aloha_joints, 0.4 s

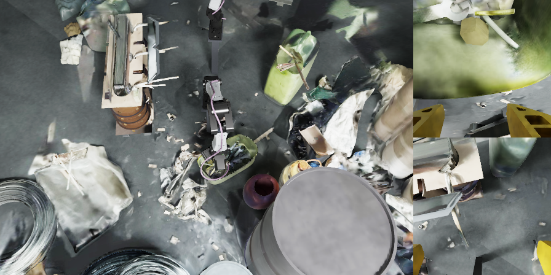R joints -13 77 98 -82 -7 -10, 279 -274 718, 50 0 -87, -1 -100 -1, 94. L joints 101 151 62 -22 10 -27, -17 462 185, 24 -31 -92, 76 65 -2, 53. Camera -50 1163 1759, 3 -45 -89, -100 -7 0
[1.769, 2.640, 1.084, -0.377, 0.181, -0.477, 0.56, -0.229, 1.344, 1.718, -1.438, -0.118, -0.179, 1.00]

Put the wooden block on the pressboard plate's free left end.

[1.785, 2.742, 1.132, -0.345, 0.201, -0.450, 0.57, -0.229, 1.344, 1.718, -1.438, -0.118, -0.179, 1.00]
